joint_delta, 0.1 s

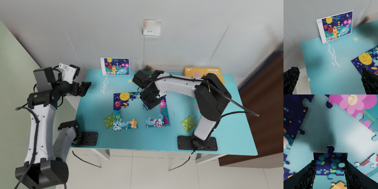R joints 53 100 67 -54 -1 103, 188 -52 48, 2 7 -100, -77 -63 -6, 44. L joints 15 37 40 -43 31 23, 231 282 198, 76 -33 -57, -39 -92 1, 94. Camera -195 -25 826, 50 1 -87, 4 -100 1

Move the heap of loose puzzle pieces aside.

R504508494525511518488
